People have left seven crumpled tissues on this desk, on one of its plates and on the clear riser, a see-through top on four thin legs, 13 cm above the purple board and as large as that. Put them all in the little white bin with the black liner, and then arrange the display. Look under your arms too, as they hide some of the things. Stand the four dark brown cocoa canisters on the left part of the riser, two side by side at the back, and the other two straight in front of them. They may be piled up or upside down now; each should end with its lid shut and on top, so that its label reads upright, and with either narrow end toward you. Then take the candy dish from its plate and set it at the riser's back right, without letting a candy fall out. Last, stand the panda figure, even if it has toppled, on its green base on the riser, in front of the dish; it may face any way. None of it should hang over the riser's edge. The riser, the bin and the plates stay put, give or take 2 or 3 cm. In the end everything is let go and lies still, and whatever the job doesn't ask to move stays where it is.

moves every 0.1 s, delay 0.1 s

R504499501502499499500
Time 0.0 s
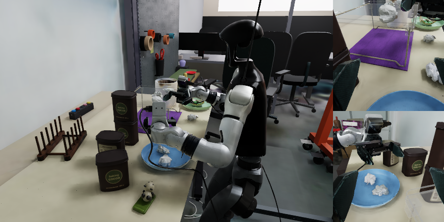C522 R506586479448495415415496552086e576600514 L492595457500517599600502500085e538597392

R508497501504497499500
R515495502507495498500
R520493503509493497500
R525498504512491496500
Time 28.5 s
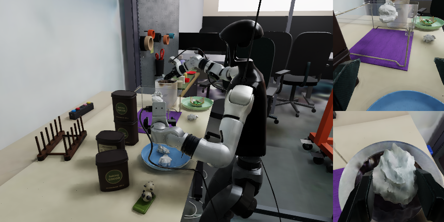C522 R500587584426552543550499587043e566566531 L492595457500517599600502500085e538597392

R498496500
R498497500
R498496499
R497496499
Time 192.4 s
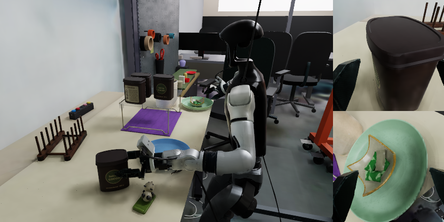C522 R564617582427555539567552552085e608582522 L459610399401515504504500600085e553599388

L494504504
L495504504
L494504504
L494503504
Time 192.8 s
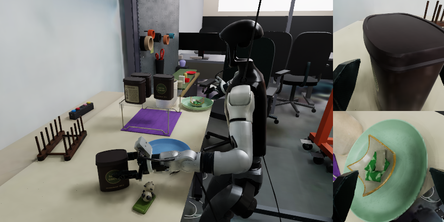C522 R564617582427555539567552552085e608582522 L457612399401515504504500600085e551600389

L496502504500500500460
L498501504500501500460
L499500504500501500460
L499500504500501500460
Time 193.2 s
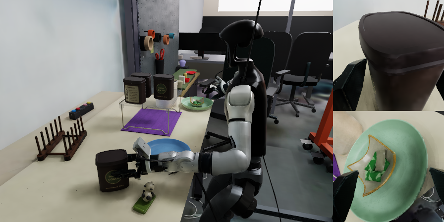C522 R564617582427555539567552552085e608582522 L457612400401515504504500600070e550600390

L499500503500500500460
L499500503500501500460
L499500504
L499500504
L499500503
L499500503
L499500503
L499500503
L499500503
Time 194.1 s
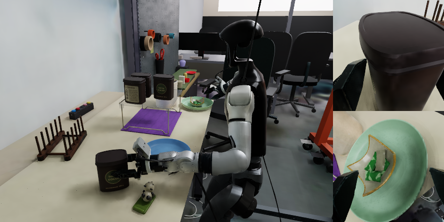C522 R564617582427555539567552552085e608582522 L456612400401515504504500600070e550600390

L499500502
hold
hold
L500493501
L500485501
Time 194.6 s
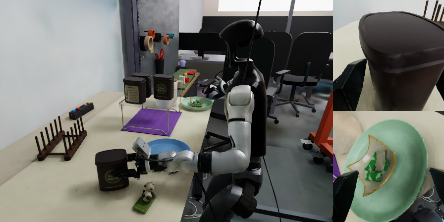C522 R564617582427555539567552552085e608582522 L456612400401515504504500600070e550600390

L500477503
L499469504
L498463516501502504490
L499462529501504505490
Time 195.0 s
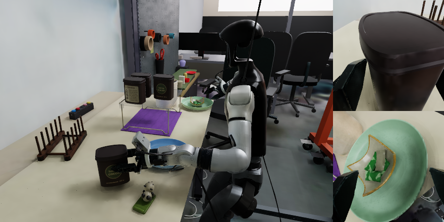C522 R564617582427555539567552552085e608582522 L457607403402518506506501600069e548598388

L499467538501505505490
L499472541500506505490
L499477541500506504490
L500483528500504503490
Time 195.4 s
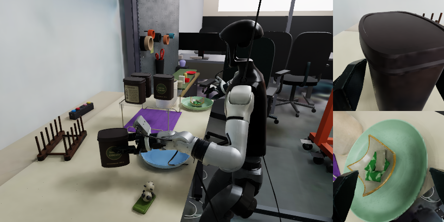C522 R564617582427555539567552552085e608582522 L456598417402515513513501599069e544598390

L502483529501505503490
L503483533501505503490
L504478541502507504490
L503483530501505504490
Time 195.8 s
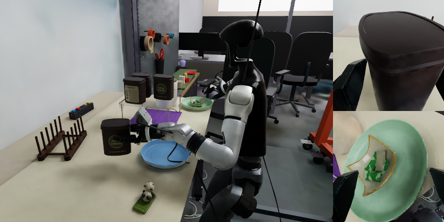C522 R564617582427555539567552552085e608582522 L456595426403514518518502598069e540598392

L506484528501505503490
L509481531501506502490
L512476539502508503490
L510481529502506503490
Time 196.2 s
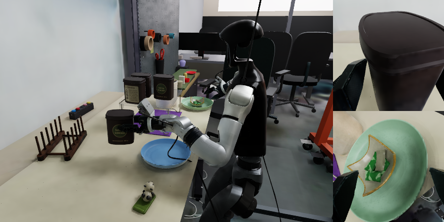C522 R564617582427555539567552552085e608582522 L459590439404512526527502596069e536598396

L512484527501506502490
L515481528501507502490
L519476536502509502490
L515481526502506501490
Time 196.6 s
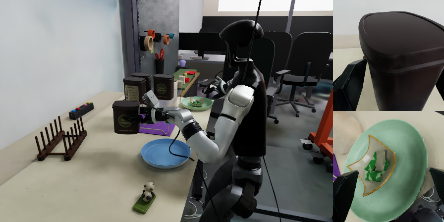C522 R564617582427555539567552552085e608582522 L463585450407512534535503594069e532598400

L517482525501506501490
L520481526501507501490
L524477533501510501490
L518483524501507501490
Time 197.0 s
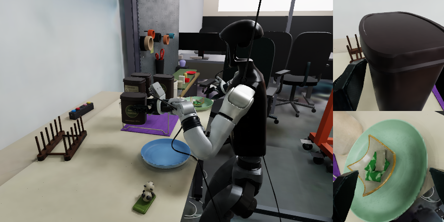C522 R564617582427555539567552552085e608582522 L469580458409512541541503591069e528598404

L519485523501507500490e490500520
L521484525501507500490
L525479531501509500490
L517483521501506501490
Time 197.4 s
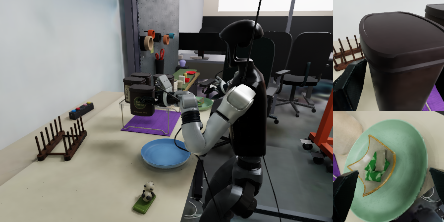C522 R564617582427555539567552552085e608582522 L476576467414513549550502587069e525597411

L518487524500507500490
L519486527500506500490
L523483535501508499490
L516491524499505499490
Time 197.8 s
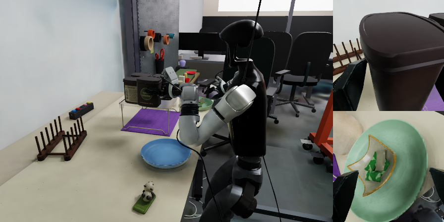C522 R564617582427555539567552552085e608582522 L483570476418512556557502582069e521595420

L512493525499504499490
L512493529499503499490
L513492532500504499490
L509496527
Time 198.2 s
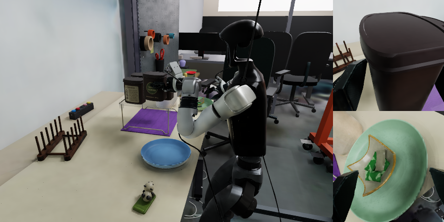C522 R564617582427555539567552552085e608582522 L489567488423515562563502578068e520592430

L504498523501500500490
L503498521
L502496515
L502499510
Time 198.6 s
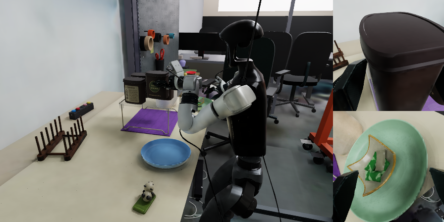C522 R564617582427555539567552552085e608582522 L489569494423516561562502578068e521591435

L502502508
L503503507e507506505
L503502506e507506505
L502501504
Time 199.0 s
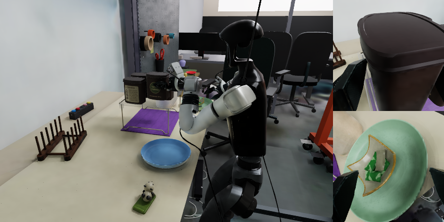C522 R564617582427555539567552552085e608582522 L490571497423516562563501578068e522592435

L500502501
L501504502
L501501501
L501497501
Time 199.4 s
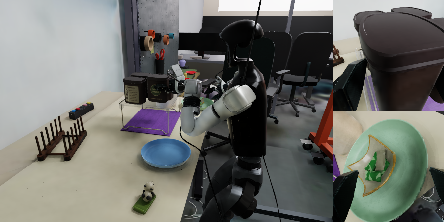C522 R564617582427555539567552552085e608582522 L490574496423516561562502578068e523594435

L502495502
L502494502
L501494501
L501494501
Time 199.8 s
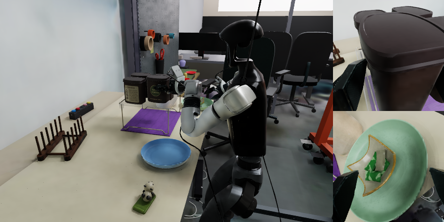C522 R564617582427555539567552552085e608582522 L490574496422516561562502578068e523594435

L501494501
L501494501
L501494501
L501494501
L501494501
L501495501
L501495501
L501495501
L501495501
L501495501
L501496501
L501496501
L501496501
L501496501
L501496501
L501496501
L501497501
hold
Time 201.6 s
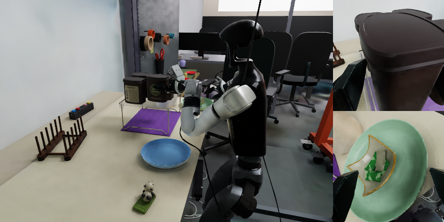C522 R564617582427555539567552552085e608582522 L490573497422515561562502579068e523594435

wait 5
L500506500
L500511499
L500514499
L500513499
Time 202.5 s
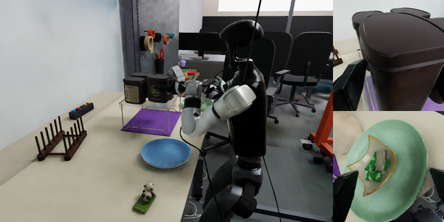C522 R564617582427555539567552552085e608582522 L490575497423515562562501578068e524595434

L500510499
L500510499
L499507499
L499504499
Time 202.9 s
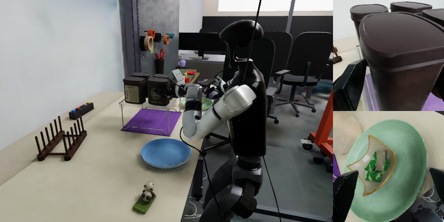C522 R564617582427555539567552552085e608582522 L490578497423514562562501578068e525597432

L499503499499500500519
L499503498499500500519
L499504499499500500515
L499504499
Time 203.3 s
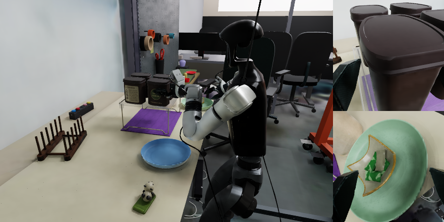C522 R564617582427555539567552552085e608582522 L491577497423513562563500578085e525597432

L499505499
L499506498
L499506498
R503501500500501500460 L499498499
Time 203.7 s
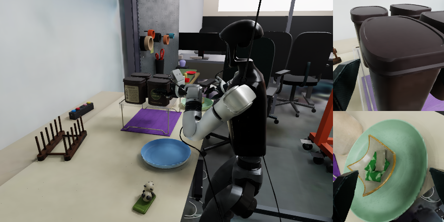C522 R564617582427555539567552552085e608582522 L490577497423513562563500578085e524596433

R507501499500502500460 L500491499
R505500499500502500460 L499482498
R502499499500501501474 L500478498498500498500
R499499499500500501487 L495474496498500498500
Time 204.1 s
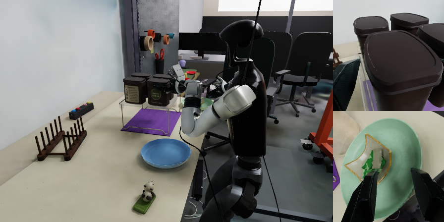C522 R566617582428556541569551551029e609582521 L491569497422511562563501578085e522592436

L490474494497500497500
L479481487497500496500
L472487483497500496500
L478497487498500497500e493494493
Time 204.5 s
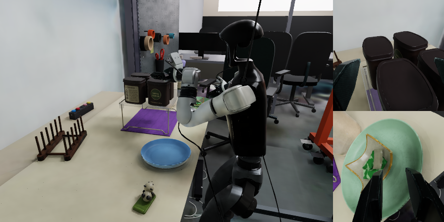C522 R566617582428556541569551552026e609582521 L487559495423511562563501578085e519586439

L478502486498500497500e495498489
L474505482499500497500
L469512471498498498500
L474518468498499497500
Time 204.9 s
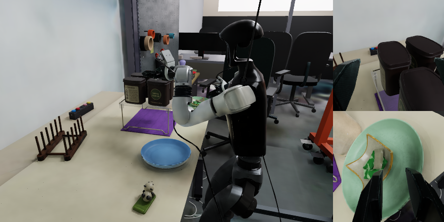C522 R566617582427555541568552551026e609582521 L479557489423512563563500577085e516585434

L480518470
L485518470
L487521468500499499500
L487522466
